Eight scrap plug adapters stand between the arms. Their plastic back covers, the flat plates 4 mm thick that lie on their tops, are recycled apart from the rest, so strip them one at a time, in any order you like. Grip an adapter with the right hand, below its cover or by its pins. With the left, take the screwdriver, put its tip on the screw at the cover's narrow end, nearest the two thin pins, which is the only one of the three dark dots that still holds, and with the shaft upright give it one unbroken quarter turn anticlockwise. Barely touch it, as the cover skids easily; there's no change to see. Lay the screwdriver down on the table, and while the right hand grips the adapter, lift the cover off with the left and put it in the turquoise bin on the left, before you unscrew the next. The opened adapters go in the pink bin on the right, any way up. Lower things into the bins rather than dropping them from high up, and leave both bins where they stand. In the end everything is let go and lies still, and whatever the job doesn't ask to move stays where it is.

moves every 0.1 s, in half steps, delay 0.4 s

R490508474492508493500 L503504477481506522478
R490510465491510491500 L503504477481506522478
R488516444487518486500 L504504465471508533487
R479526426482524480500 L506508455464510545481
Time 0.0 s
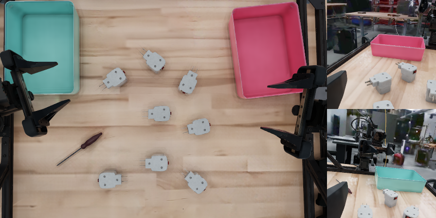C587 R554622255401491510511484598080 L450631269594506534534496406080

R478526413477528478500 L506506440454512554482
R476528414478528477500 L506524440457506559482
R474534411484526474500 L507528438460504562491
R476532410482526475500 L505542438466498566495
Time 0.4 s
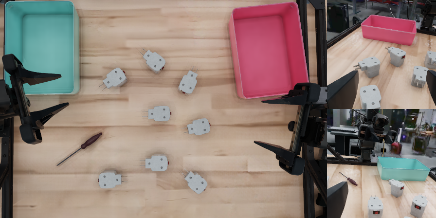C587 R551625246402501518518489598080 L451631263592528526531487406056

R477530411482526475500 L505546438470494569500
R477530411482526475500 L502556437477492570500
R476530410480526476500 L503562439483488569500
R478532413482526475495 L501568440490486569500
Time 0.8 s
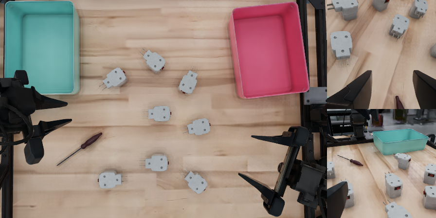C587 R545632226410524537537498593080 L452638250567574506537474411035

R480534419484524474495 L501570445493484567500
R482540436487520477500 L502566462497490546500
R483546448490516483500 L501562478498494525500
R484558470495510489500 L500538491501498511500
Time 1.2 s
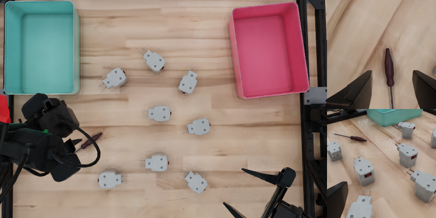C587 R541637210422541547552502585080 L452648239529596500553484417035

R484566485497506493500 L499512498
R485576500
R485576505
R492548506
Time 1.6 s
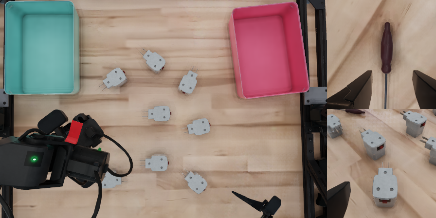C587 R538646198435555552563501578076 L452661232501600499561499421035

R498516501
hold
hold
hold
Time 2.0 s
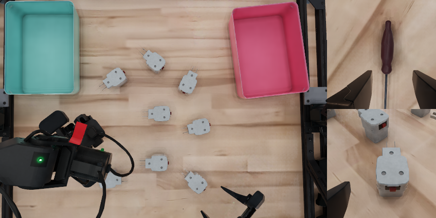C587 R534660198437557553565501576076 L452662232500600499561500421035

hold
hold
R491520509499500503494 L501528502
R481542517499500503494 L504552505499504498500
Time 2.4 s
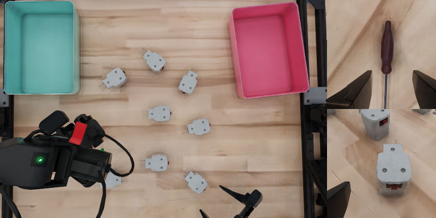C587 R534661198437557553564501576076 L452662232500600499561500421035

R478548519499500503493 L502564505
R479544516 L504558505500504500500
R478534519500500500494 L502548504
R478528519 L501538502
R478524519500500500495 L498526501
R477520517 L498518501
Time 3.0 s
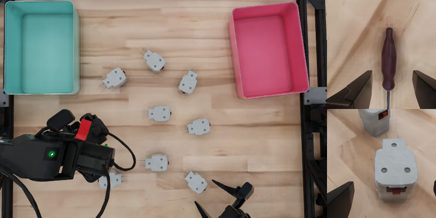C587 R531669202437557552565502576068 L452672233500600499559499420035

R487512510500500500488 L498510501500500500494
R495504504500500500488 L498504501500500500494
R500500500498500501488 L498502501501500502488
R500500500498500501488 L500502500501500502488
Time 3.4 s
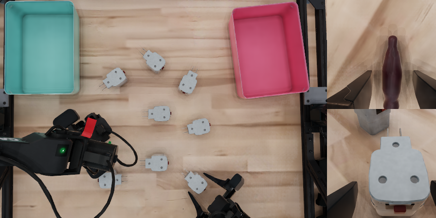C587 R526674205437557552565502576062 L452678233500600499559499419035

R500500500500500500488 L500502500500500500488
R500500500500500500488 L502500499499500498488
R500500500500500500488 L499500498500500500490
R500500500500500500494 L497500499500500500491
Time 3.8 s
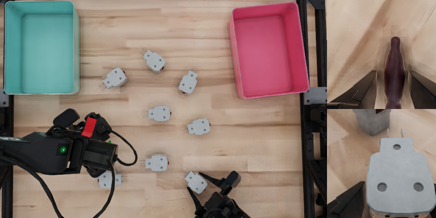C587 R526674206436557552564502576047 L452678234500600499559499419024

R500500500500500500494 L500502500500500500494
R500500500500500500494 L498502501501500502494
R500500500500500500504 L498500501501500502504
hold
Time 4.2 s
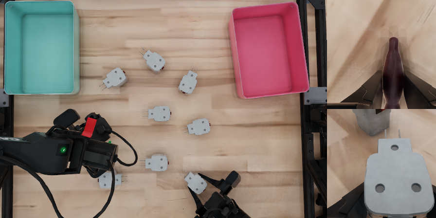C587 R526674206436557552564502576042 L453678233501600499559499419016

hold
hold
L500466500
L500428500
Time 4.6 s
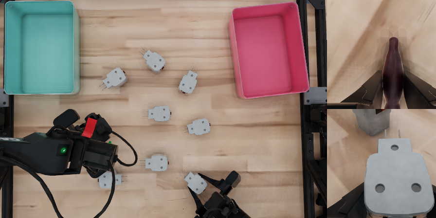C587 R526674206436557552564502576042 L452678233500600499559499419016

L509414496500510491500
L517422494499520483500
L534432489497536470500
L546438486499546463500
L553444482500552456500
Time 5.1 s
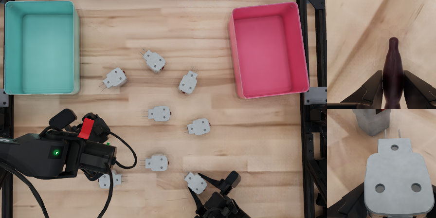C587 R526674206436557552564502576042 L453669233500600499559499419016

L558444478499556454500
L556446479499556454500
L556444479498556452500
L554444480500556452500
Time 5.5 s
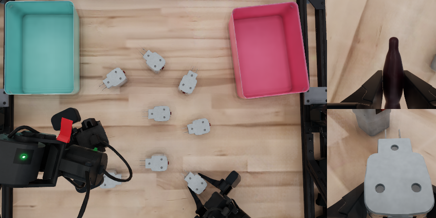C587 R526674206436557552564502576042 L460656231521598495535488407016

L556444479500558452500
L555446477499558454500
L555446477497556455500
L559450475493554455500
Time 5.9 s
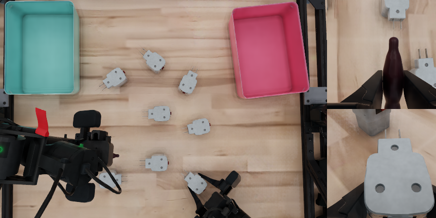C587 R526674206436557552564502576042 L472646227546586480491481402016

L565452475489554457500
L570458470482552460500
L574462469477552464500
L582468467468550468500
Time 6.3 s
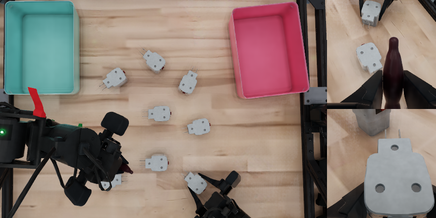C587 R526674206436557552564502576042 L483636222558568456449488415016

L587472465463548473500
L588476466462548474500
L590476466461548476500
L579488471464542479500
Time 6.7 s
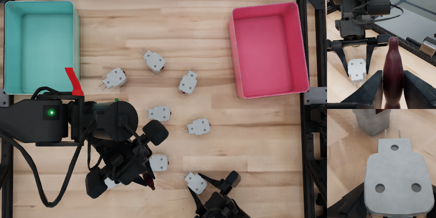C587 R526674206436557552564502576042 L498628216553544427421494439016

L565500475470536483500
L537520485484520490500
L515540493494510496500
L504542500
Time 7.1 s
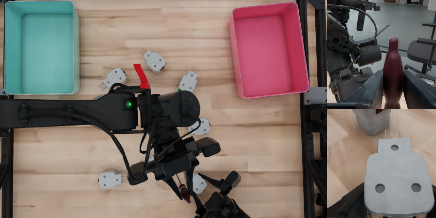C587 R526674206436557552564502576042 L517624210531512406405497469016

L503536501
L500516500
L500506500
hold
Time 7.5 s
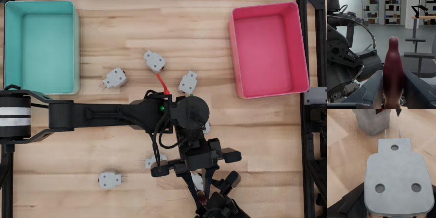C587 R526674206436557552564502576042 L524631207518500402402499482016

hold
hold
L498500501
L496506502
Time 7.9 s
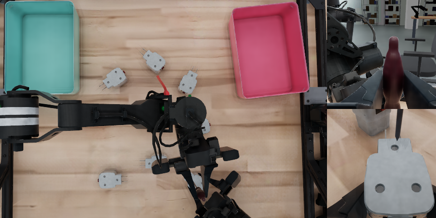C587 R526674206436557552564502576042 L524633207518500402402499482016

L495510502
L495510502
L496512502
L500514500
L500512500
L500506500
hold
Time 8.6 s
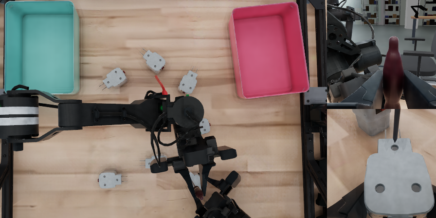C587 R526674206436557552564502576042 L523634207518500402402500482016

hold
hold
L500506500
L500504500
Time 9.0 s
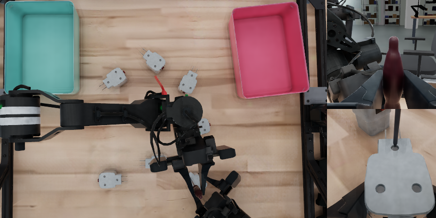C587 R526674206436557552564502576042 L523636207518500402402500482016

L500504500
L500504500
hold
L501502502500488500500
L503502501500476500500
L503500501498468501500
L503502501498464501500
L503502503498460501500
L503500503498458501500
L502500504497456499500
L502502504496454502500
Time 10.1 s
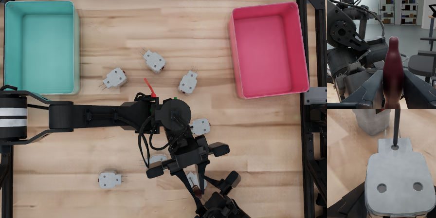C587 R526674206436557552564502576042 L523636208534500406406500466017

L503500503496450502500
L504500505496448502500
L502500505497448499500
L502502504498448501500
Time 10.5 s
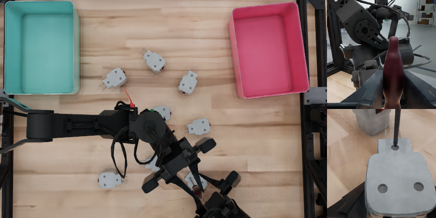C587 R526674206436557552564502576042 L523636208563499422422501437017

L502500505496446502500
L501498506496446502500
L500502504496448502500
L501502506498448501500
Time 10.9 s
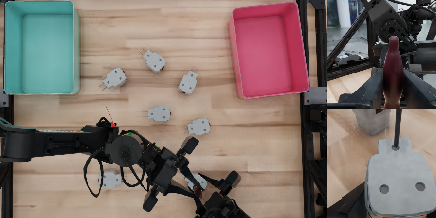C587 R526674206436557552564502576042 L524636208586499449449500414017

L501500506496450502500
L500500504496452502500
L500502504498454501500
L500502504498456501500
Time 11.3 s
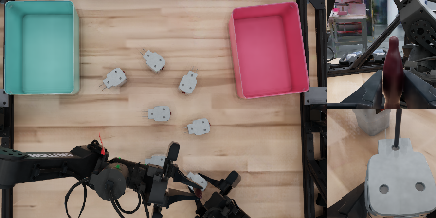C587 R526674206436557552564502576042 L524636209598499479479499402017

L498502505498460501500
L498500505498462501500
L498500505498466501500
L499500503499468503500
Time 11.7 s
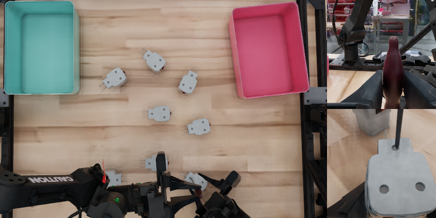C587 R526674206436557552564502576042 L524636210599499512512499401017

L500502500499482503500
hold
hold
hold
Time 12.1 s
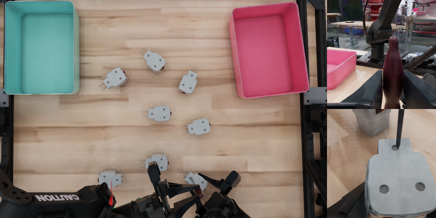C587 R526674206436557552564502576042 L524636210593499537536498407017

hold
L498474501
L497446503
L472448511497508512500
